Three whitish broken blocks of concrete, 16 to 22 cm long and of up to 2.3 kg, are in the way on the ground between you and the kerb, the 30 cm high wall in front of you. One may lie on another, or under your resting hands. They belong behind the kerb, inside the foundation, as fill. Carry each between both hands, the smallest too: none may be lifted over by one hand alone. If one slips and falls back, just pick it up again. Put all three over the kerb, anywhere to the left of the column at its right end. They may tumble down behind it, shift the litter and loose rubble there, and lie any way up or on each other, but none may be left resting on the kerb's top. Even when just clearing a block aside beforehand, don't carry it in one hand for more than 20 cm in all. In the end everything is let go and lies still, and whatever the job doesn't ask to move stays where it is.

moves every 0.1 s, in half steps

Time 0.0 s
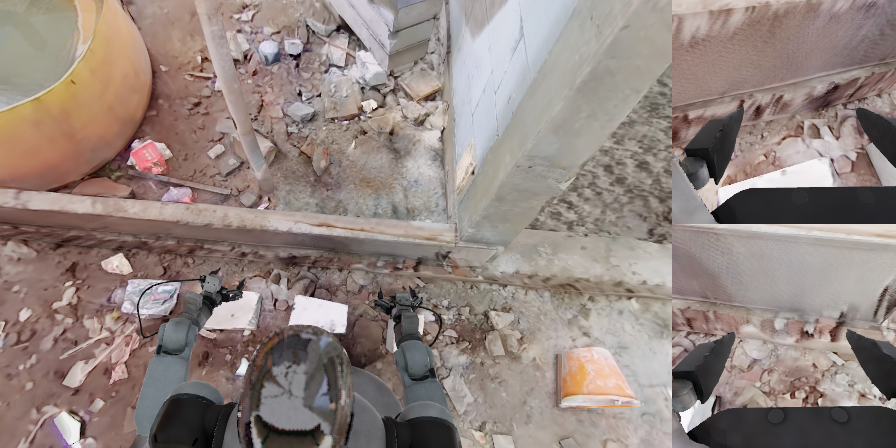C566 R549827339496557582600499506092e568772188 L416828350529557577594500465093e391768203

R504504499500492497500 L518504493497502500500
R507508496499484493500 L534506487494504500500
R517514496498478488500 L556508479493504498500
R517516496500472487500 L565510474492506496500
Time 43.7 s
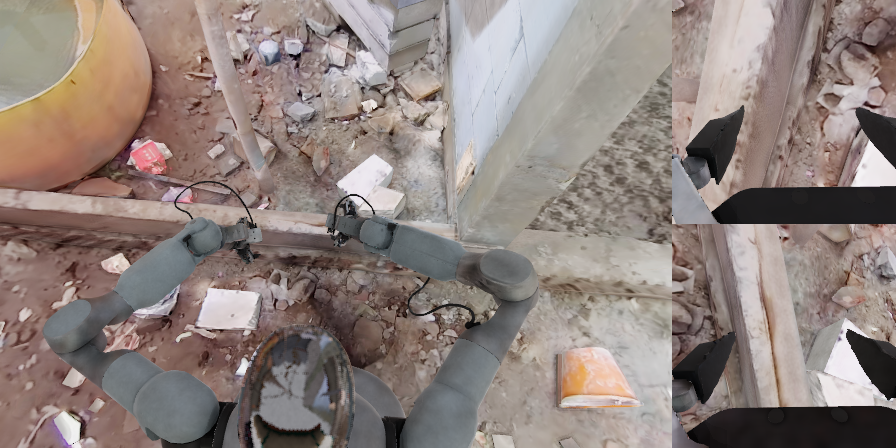C566 R497807386461578549527459587092e591704303 L435822374532589532519527406092e361727279

R454526455494496502500 L458532457492492496500
R454526455494496502500 L455532456492490496500
R457528455493498501500 L455532456493490495500
R457530455493496501500e476508515 L455532456493492495500
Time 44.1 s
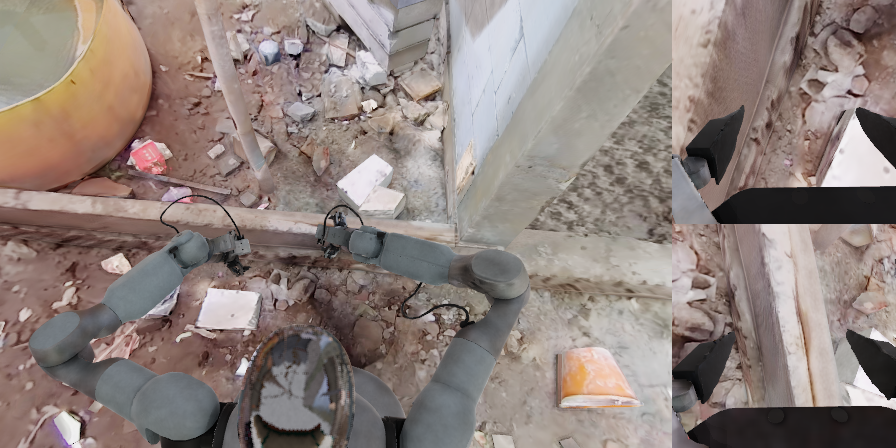C566 R489813378460579545526463589092e588707305 L426828364533590529526520406092e357725272

R455532456494496502500e474506516 L455534456492490496500
R460532458 L454534458492490496500
R460536458496496501500 L451536455492490496500
R461540454493496501500 L449538454492490496500
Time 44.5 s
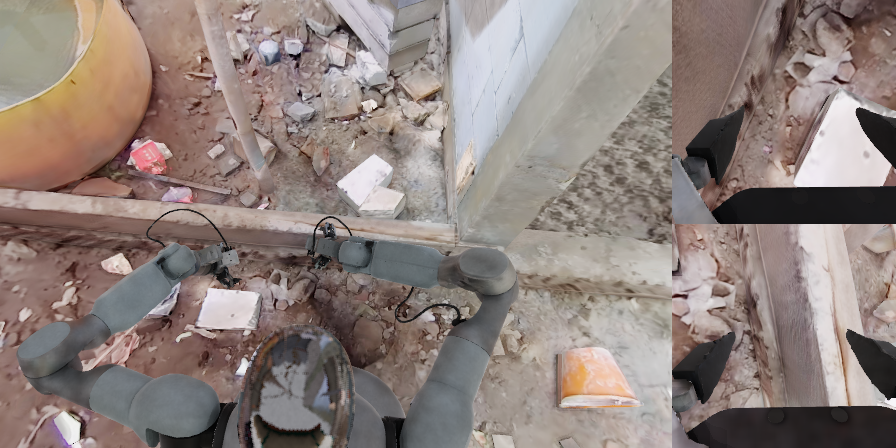C566 R481819370458580542524465591092e583710308 L417835355534591526533514407092e354723266

R462540458493498501500 L451538455492490496500
R465542462493498501500 L451538455490490498500
R465544464494498502500e468518514 L451538455490490498500
R467544467494498502500e468516514 L451538457492490496500e493500477
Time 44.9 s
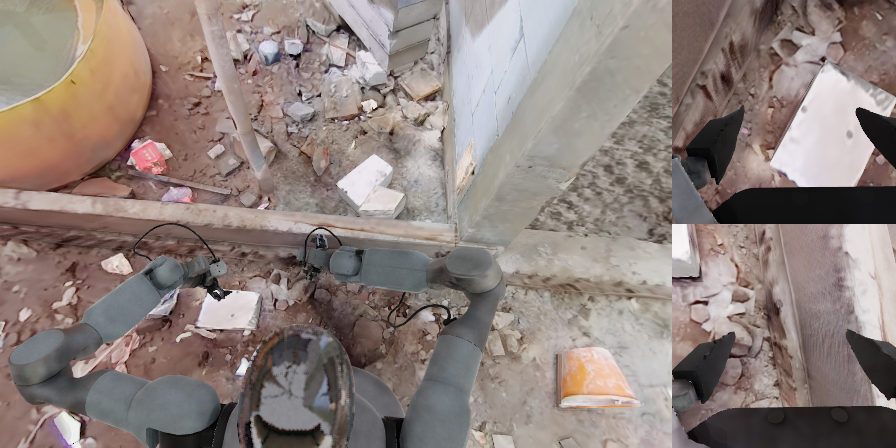C566 R474827363456581538524469592092e578715310 L408842346535591522540507409092e352720262

R470548468494496500500 L450538456492490496500e493500477
R473550471494498500500 L450536456492490496500
R473550471494498502500 L448536457492490496500
R474554472494498502500 L449538454492490496500
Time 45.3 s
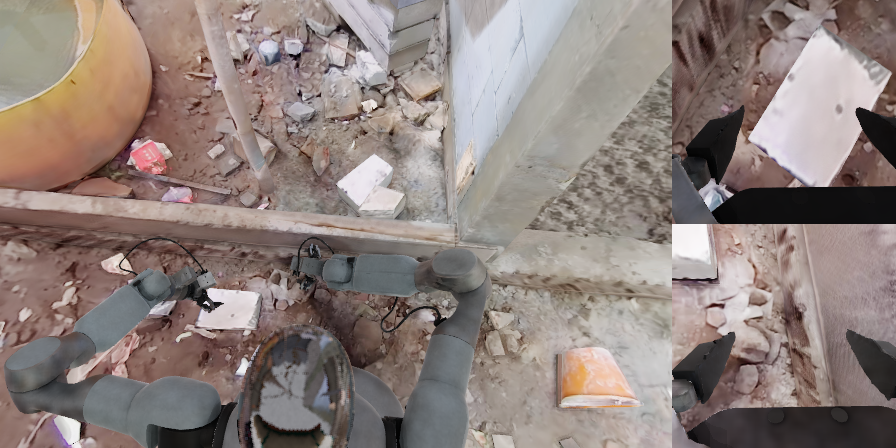C566 R468836357455582534522473594092e572720311 L399849337537591519546500411092e351720258

R478556474494498500500 L447538453490490498500
R477556475494498500500 L449538454490490498500
R480558480494498502500 L450536456492488496500
R483560480494496502500e483554489 L447538453490488498500
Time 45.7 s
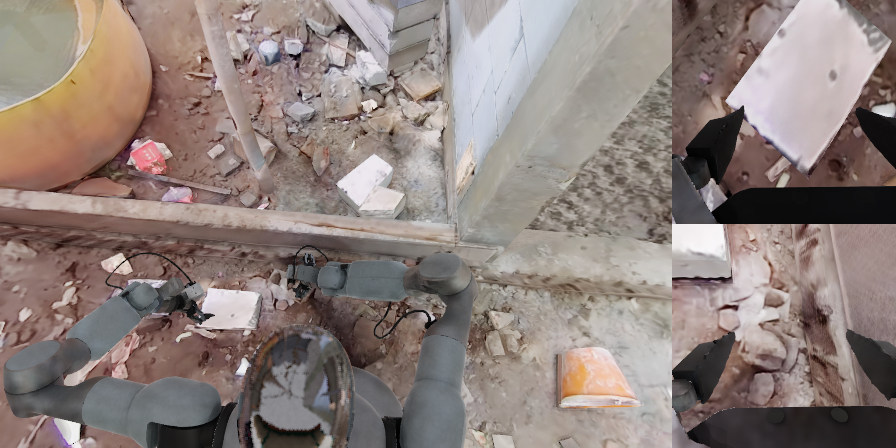C566 R464848353454583530520477595092e567728311 L390856328538591516553493415092e351720257

R489562483e484556484 L446538451490490498500
R487556488496500501500 L451534457492492496500
R487548490494498502500 L459530464493492498500
R493540495 L467524473494494500500
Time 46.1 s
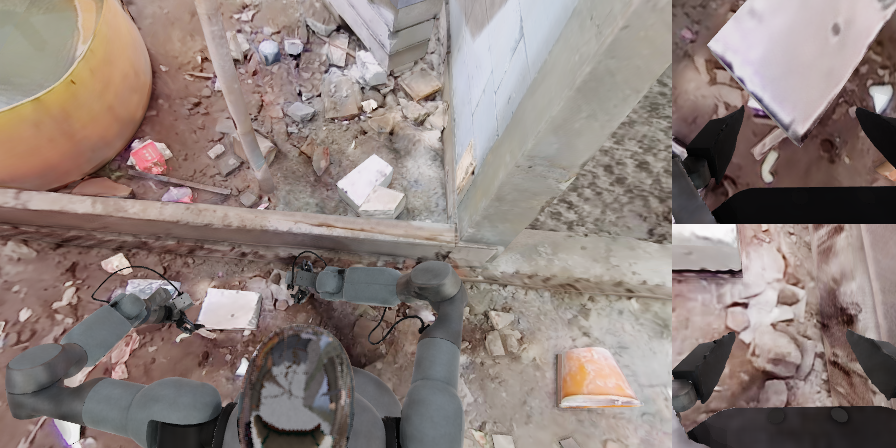C566 R461857350453584527519480596092e564736309 L382862320539591514557487419092e351721256

R499534498e496534485 L475518477496496498500
R496526495497500500500e499534483 L480516483496496498500
R496520495 L483514483
R501512502 L491508492
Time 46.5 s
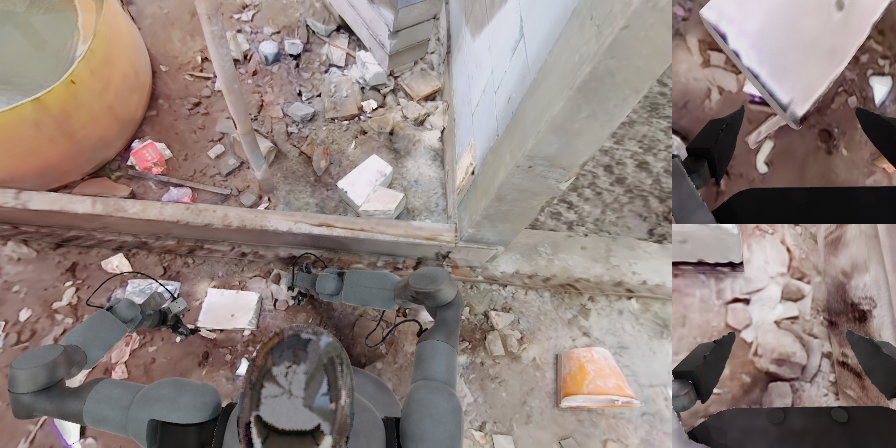C566 R461863350453584526520481596092e563741307 L378864316540591512559485421092e351722256

R499510498 L492508491499498498500
R495510497498498501500 L492508494
R495514497 L491510489497498500500
R497514497e501524486 L491508489
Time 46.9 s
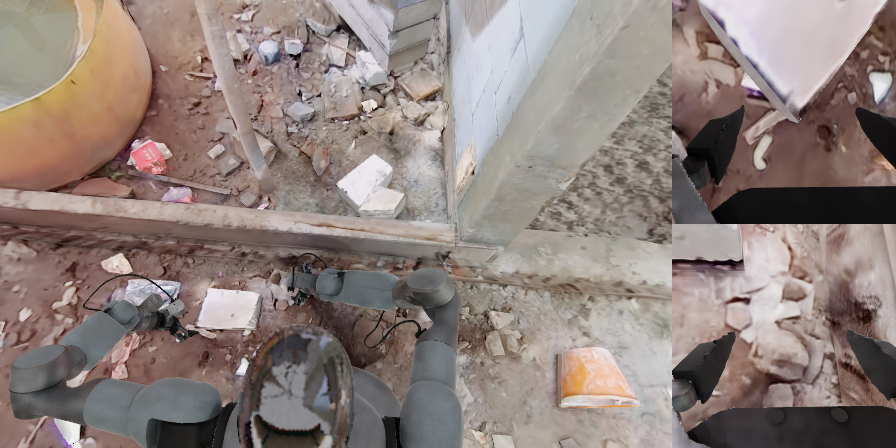C566 R461865350452584526519481596092e562743306 L377866315541591512560483422092e351722256

R496514495e503526485 L491508489499498498500
R499510496496502501500 L492508491
R501504502 L495506497
hold
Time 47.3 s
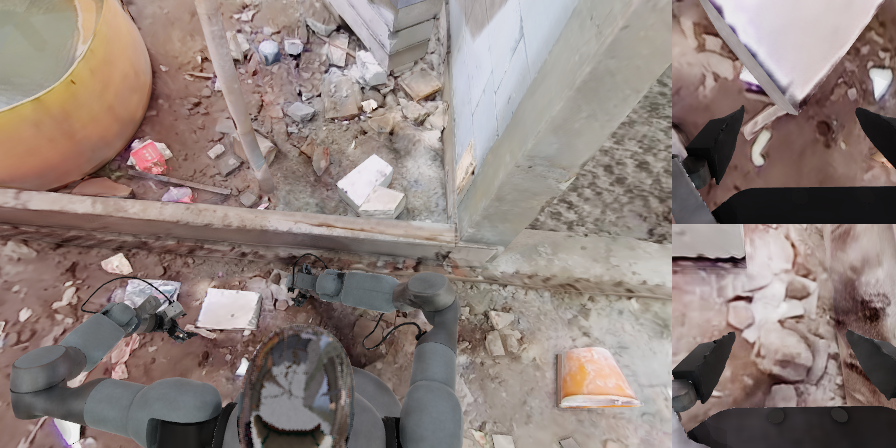C566 R461866349452584525519482597092e563746304 L375866313541591511560483422092e352723256

hold
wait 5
L503522500500500500491
L504544502500500500491
L511558504498500501493
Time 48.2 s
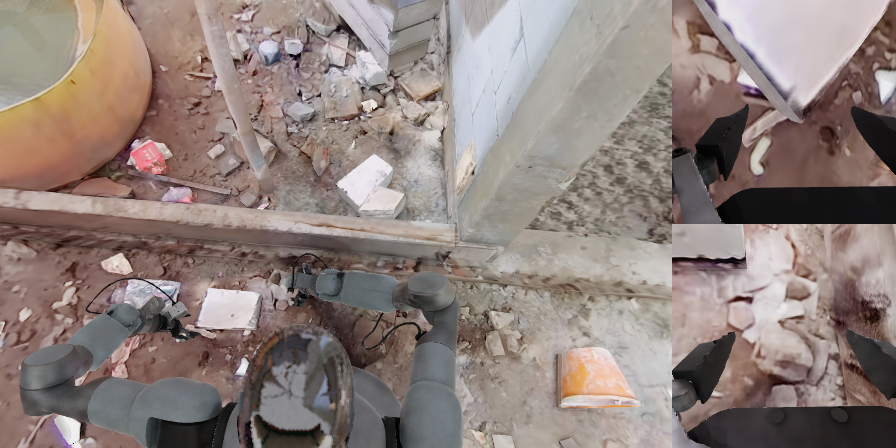C566 R461866349452584524519483597092e563746304 L377872314542590512560482422085e353728257

L509562508
L513544512500500503482
Re507512489 L513526515501500502491
Re508514488 L510510518501500502482
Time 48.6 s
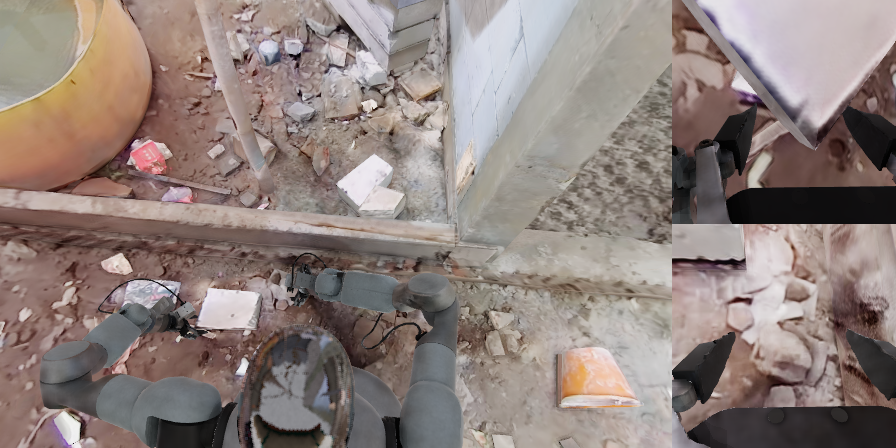C566 R460866349452584525519483597092e563746304 L380880316541590511560482422071e356735260

R503504497 L512504514500500500484
R504504499 L510498512502500499486
L512496514503500497490
L517496517503502497491
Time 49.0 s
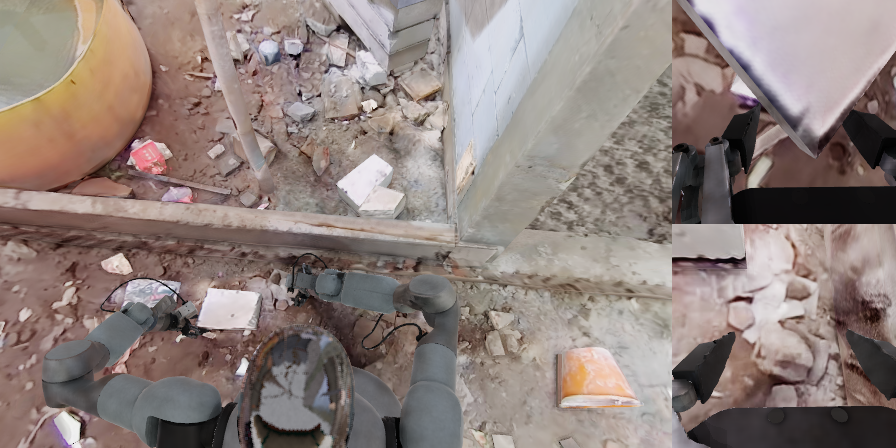C566 R461866349452584524519483597092e563747303 L381881316541591511560482422066e357736261

L522494520503502497491
L525494523505500496490
L530492527506500495490
Re505512491 L536490530508500494490
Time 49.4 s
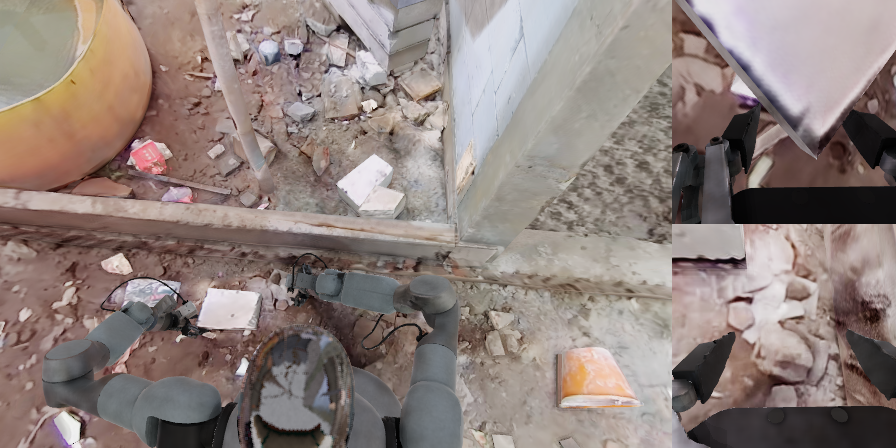C566 R461866349452584525519483597092e563748303 L381881316541591510559482422066e357736261

Re507512489 L540490535506500492490
L539488537506502492490
L540488542506504492490
L544486549508506494490
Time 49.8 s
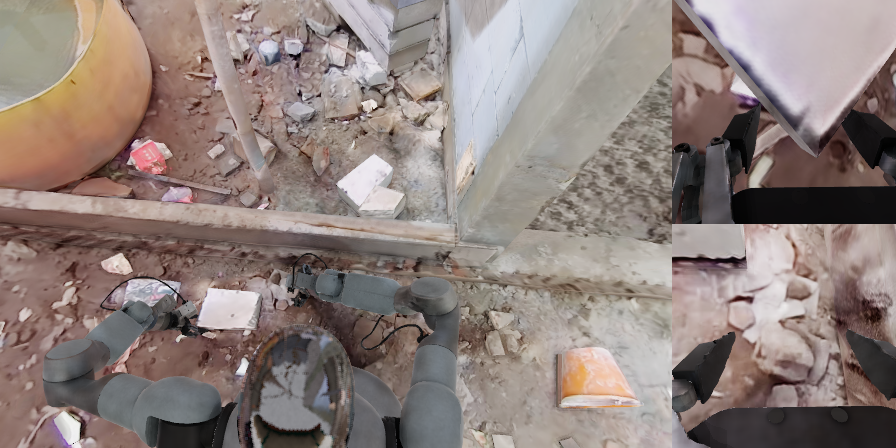C566 R461866349452584524519483597092e564749302 L381880316541591509558482421065e357736261

R500500500 L500500500500500500490
L500500500500500500492
L502502496502500499492
L502500496500502500493
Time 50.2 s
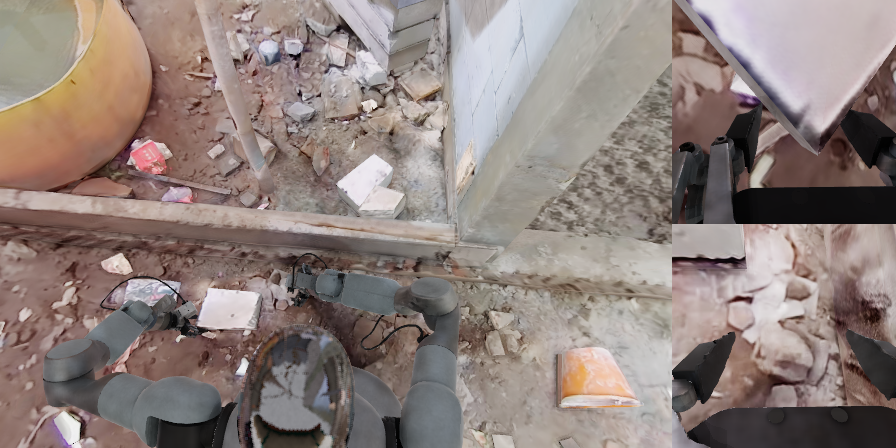C566 R461866349452584525519483597092e564749302 L380881316541591509558482421063e357736261

L503500497
L503500497500500500504
L503500497
L503500497
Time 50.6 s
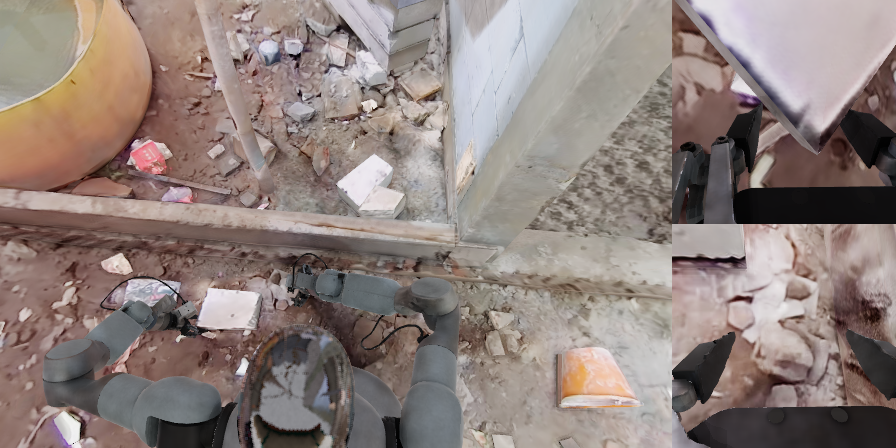C566 R461866349452584525519483597092e564749302 L380881316541591509558482421063e357736261

L503500497
L503500497
L504500502502498499514
L505498506502494499500
L511498509502496499491
